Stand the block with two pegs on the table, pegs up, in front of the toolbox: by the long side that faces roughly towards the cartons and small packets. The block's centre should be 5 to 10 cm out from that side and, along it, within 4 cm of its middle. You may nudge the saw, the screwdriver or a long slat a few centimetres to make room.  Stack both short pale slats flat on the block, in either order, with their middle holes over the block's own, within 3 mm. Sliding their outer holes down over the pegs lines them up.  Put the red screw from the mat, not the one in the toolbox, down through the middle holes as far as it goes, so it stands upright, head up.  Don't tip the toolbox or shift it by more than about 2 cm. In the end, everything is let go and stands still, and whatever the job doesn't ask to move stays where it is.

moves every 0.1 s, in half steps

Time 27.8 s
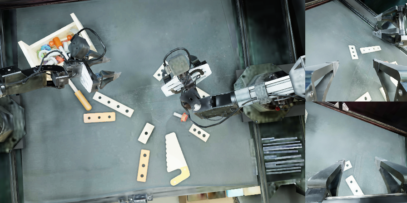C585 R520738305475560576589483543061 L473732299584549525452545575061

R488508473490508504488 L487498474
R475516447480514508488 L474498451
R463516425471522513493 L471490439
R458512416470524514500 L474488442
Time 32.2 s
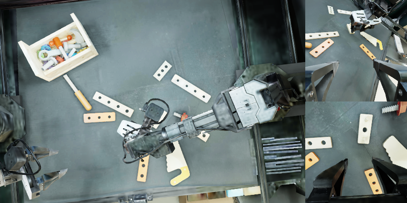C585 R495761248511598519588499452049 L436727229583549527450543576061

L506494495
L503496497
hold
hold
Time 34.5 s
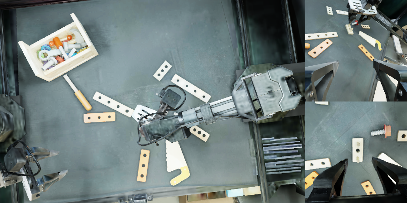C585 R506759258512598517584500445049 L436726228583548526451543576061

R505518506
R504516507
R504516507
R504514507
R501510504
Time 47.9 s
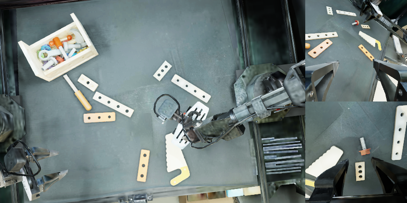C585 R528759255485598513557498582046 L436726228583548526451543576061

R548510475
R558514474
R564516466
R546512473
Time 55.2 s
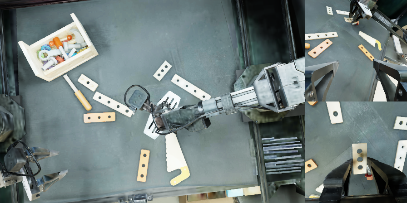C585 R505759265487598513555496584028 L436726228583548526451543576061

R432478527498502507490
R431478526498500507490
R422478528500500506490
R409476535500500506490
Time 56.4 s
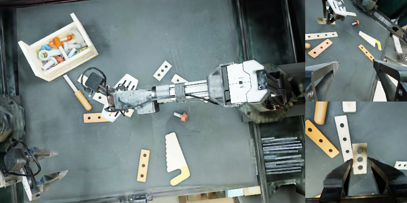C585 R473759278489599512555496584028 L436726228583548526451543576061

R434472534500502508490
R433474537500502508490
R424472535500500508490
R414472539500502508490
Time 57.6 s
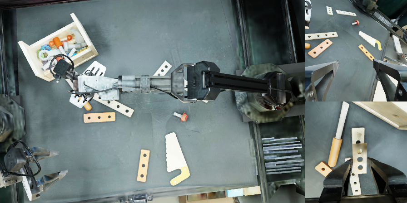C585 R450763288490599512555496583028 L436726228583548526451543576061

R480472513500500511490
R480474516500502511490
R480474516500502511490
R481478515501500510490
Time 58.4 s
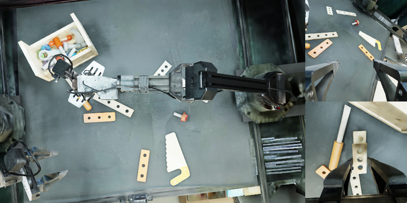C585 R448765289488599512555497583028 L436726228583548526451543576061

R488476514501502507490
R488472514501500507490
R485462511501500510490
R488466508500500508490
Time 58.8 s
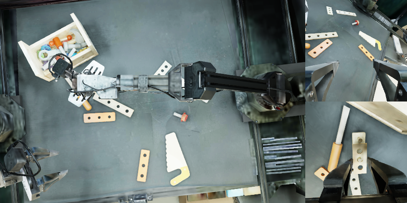C585 R448766289488599512555497583028 L436726228583548526451543576061

R491472508501500507490
R491472505501500507490
R493476501
R496482501
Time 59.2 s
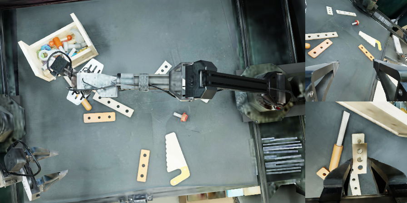C585 R447763290486598512556498583028 L436726228583548526451543576061

R497490500
R500496500
hold
hold
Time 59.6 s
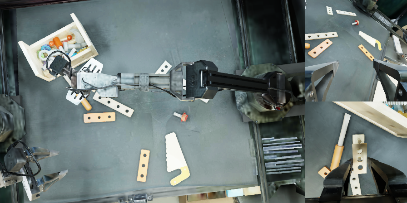C585 R446762290484598512555498583028 L436726228583548526451543576061

hold
R503504500
R503506500
R498508504
R494508508
R490512512499502499490
R488522514
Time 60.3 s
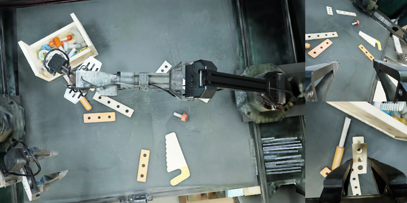C585 R445760291483598512556499583028 L436726228583548526451543576061

R493528510
R497532506
R499536501
R500536497
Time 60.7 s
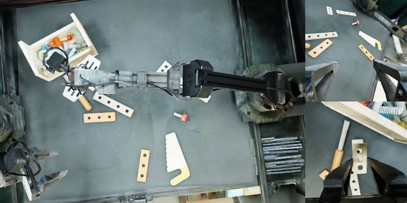C585 R444761293483598512556499583028 L436726228583548526451543576061

R501536499
R504534499
R506532500500500494490
R506530500500502494490
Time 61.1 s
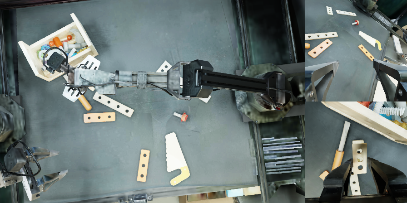C585 R444761293483598512556500583028 L436726228583548526451543576061

R506530497
R506530500500500494490
R504524499
R501516499
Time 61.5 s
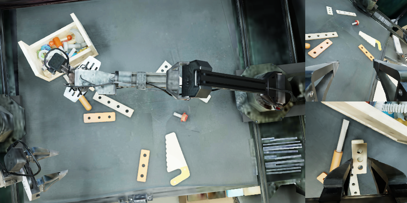C585 R444764293484598512556498583028 L436726228583548526451543576061

R501506499
R499502496
hold
R501504499
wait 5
R500504500
R499504501
R499506501
R499504499
R499508499
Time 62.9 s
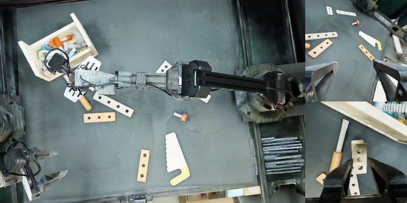C585 R444765293485598512556498583028 L436726228583548526451543576061

R500510500
R500510500
R500510500
R501512499
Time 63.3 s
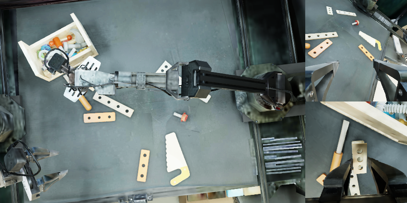C585 R444766293484598513556498583028 L436726228583548526451543576061

R503512500
R497508500
R494508500
R492508500
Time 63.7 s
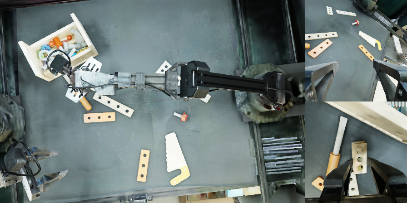C585 R445770293487598512556497583028 L436726228583548526451543576061

R490494501
R492494500
R492496500
R493500501
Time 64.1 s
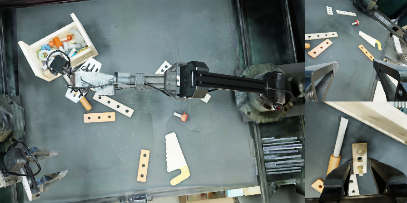C585 R444771293486598512556498583028 L436726228583548526451543576061

R496504501
R496504498
hold
hold
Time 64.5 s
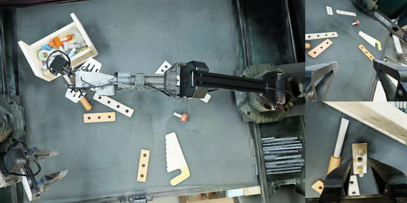C585 R443771293485598512556498583028 L436726228583548526451543576061

hold
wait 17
R501502499499500499526
R503502500499500499526
R500500500500500500521
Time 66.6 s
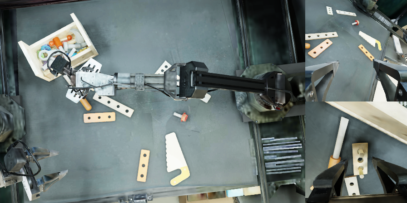C585 R444773293486598512556498583051 L436726228583548526451543576061

R497490500
R499492499
R497490500
R499492499
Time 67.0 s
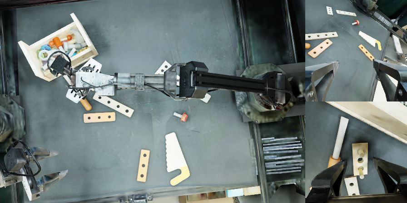C585 R444773293486598512556498583053 L436726228583548526451543576061

R499462501501500504500
R499438501501500507500
R501398501499506514500
R504372502499510517500
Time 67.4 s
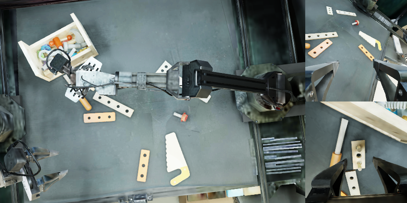C585 R444764293483598513558500582053 L436726228583548526451543576061

R542394504495532510500
R582428509493552498500
R601462512492564494493
R604478515492566494493
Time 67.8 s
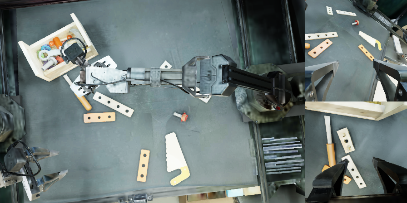C585 R457754293488598514581502559048 L436726228583548526451543576061

R600488517493568495500
R600494517494568497500
R597500514497568500500
R596502515499568499500
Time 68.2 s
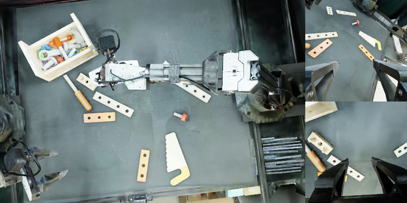C585 R474753295496599514598502518046 L436726228583548526451543576061

R594504514500566500500
R594510514500566500500
R597516514500568500500
R600518514501568499500
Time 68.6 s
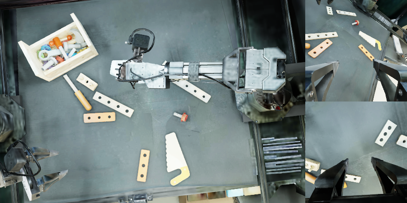C585 R491755296501599515597503475046 L436726228583548526451543576061

R607528515504568496500
R610534513504568496500
R587552512503552489500
R563566510503536483500
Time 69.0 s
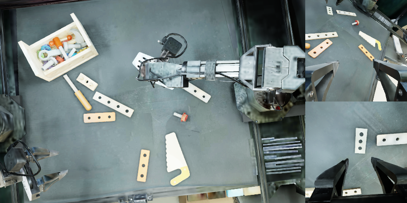C585 R506760298509598516580502441046 L436726228583548526451543576061

R537554507501518486500
R521538502500506489500
R514524503500502492500
R513520502500502492500
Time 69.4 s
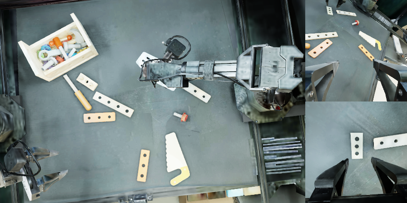C585 R508763298512598516577501437046 L436726228583548526451543576061

R513520502500500492500
R511518503499500493500
R510514502
R507510502
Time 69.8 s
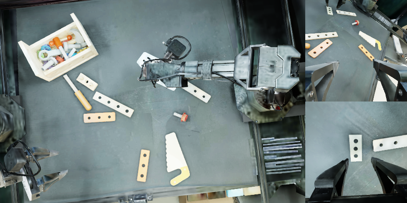C585 R509765299514598516577499436046 L436726228583548526451543576061

R503504500
hold
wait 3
R504502516
R506504527
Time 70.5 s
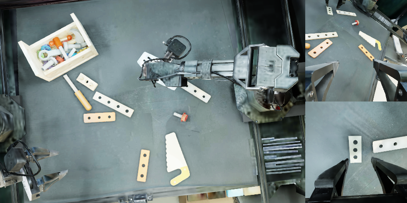C585 R510766300515598515577498436046 L436726228583548526451543576061

R506506530503500500500
R502512520
R498516507
R499518501
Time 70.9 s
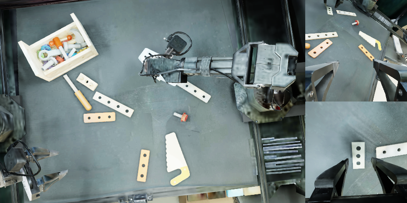C585 R511768303516597516577498436046 L436726228583548526451543576061

R497516503
R499516501
R499514501
R499516501
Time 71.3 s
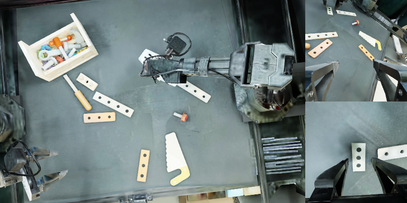C585 R511771303516597516577498437046 L436726228583548526451543576061

R499510501
R499504501
hold
hold
hold
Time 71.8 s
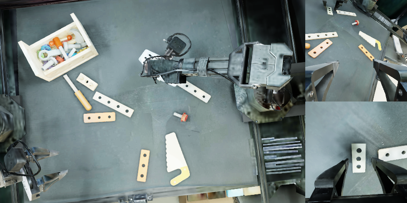C585 R511772303516597516578498437046 L436726228583548526451543576061

R497498503
hold
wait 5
R497504500
R497508500499502501500
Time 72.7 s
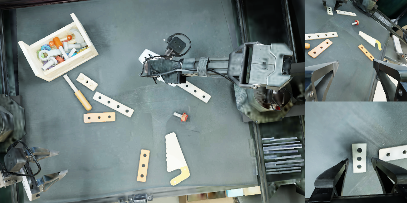C585 R510772303515598516577499436046 L436726228583548526451543576061

R499510501
R501514499
R503512500
R501510499
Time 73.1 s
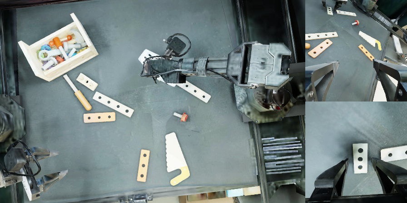C585 R510773303514598516577499436046 L436726228583548526451543576061

R503510497
R503510497
R503510497
R501510499
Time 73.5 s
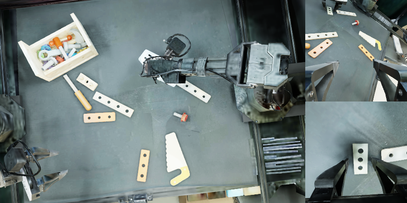C585 R510774303514598516577499436046 L436726228583548526451543576061

R501508499
R500500500500500500500
R500500500
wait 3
R500504500
R499502499500500500460
R499504499500500500460
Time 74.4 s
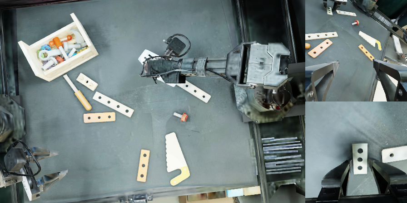C585 R510774303514598516577500436031 L436726228583548526451543576061

R500502500500500500468
R500502500500500500472
R500502497500500500472
R500502500500500500472
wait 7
R501482499
R501462499
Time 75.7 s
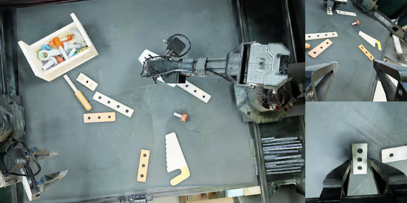C585 R511774303515598516576499435029 L436726228583548526451543576061

R482436495497484500490
R456414494496470504490
R424418489494452505490
R406432481493438507490
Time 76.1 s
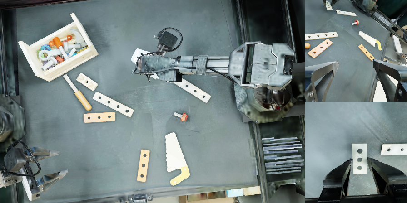C585 R503763303512598515588496452029 L436726228583548526451543576061

R396452476493430507490
R396466473493430507490
R400470475494430505490
R402472476497430506490
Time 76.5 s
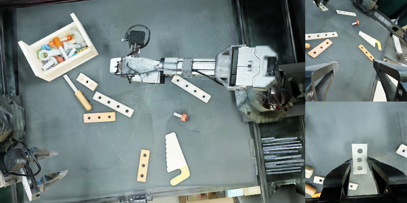C585 R487759300505599514600496494029 L436726228583548526451543576061

R405474477497428506490
R402474474498428507490
R402474474500428508490
R399476473501430510490
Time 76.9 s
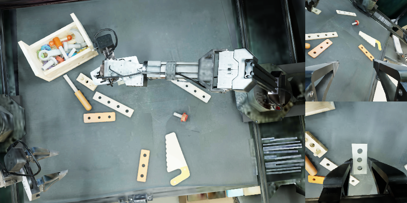C585 R471758297498599512593497537029 L436726228583548526451543576061

R396478473502430509490
R395480475504430510490
R394486470504432510490
R393490473505436512490
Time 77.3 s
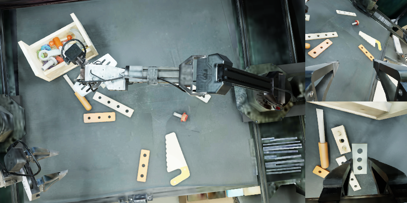C585 R454760294491599511569498572029 L436726228583548526451543576061

R424504477504454510490
R454514483502470509490
R474500486500484508490
R481484491500492508490
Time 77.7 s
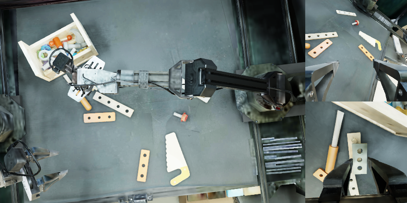C585 R448765292488599510557498582029 L436726228583548526451543576061

R486480491501496507490
R489480491501496507490
R489480491500496506490
R490480490500496506490
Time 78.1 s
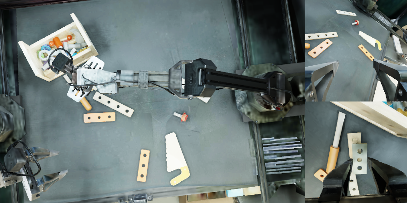C585 R447765292487599510557499582029 L436726228583548526451543576061

R493480493
R495482494
R497484497
R497484500
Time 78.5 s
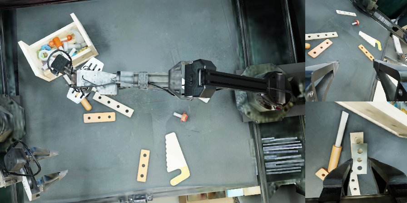C585 R447764291487599510556499583029 L436726228583548526451543576061

R497486500
R497484500
R497488500
R499488501
R500496503
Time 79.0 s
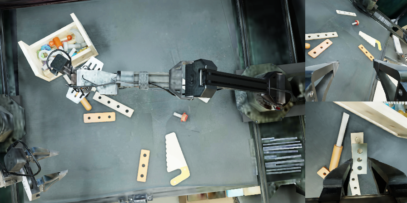C585 R447763291485598510555500583029 L436726228583548526451543576061

hold
hold
hold
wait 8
R496502504
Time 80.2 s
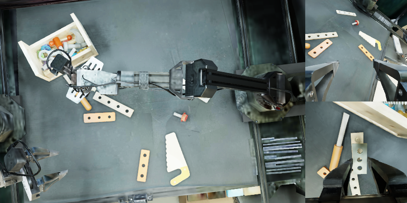C585 R447762291485598510555500583029 L436726228583548526451543576061

R490500507
R487502509
R487516509
R487524509
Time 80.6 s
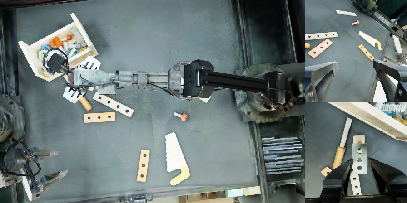C585 R444760291484598510555500584029 L436726228583548526451543576061

R488524514
R494530514
R498532513
R500532508
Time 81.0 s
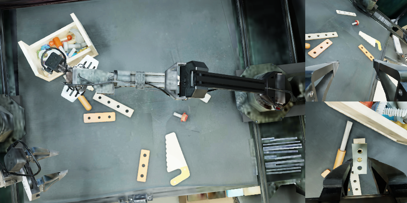C585 R443760292483598510555501584029 L436726228583548526451543576061

R501530507
R503530506
R504532507
R504530507
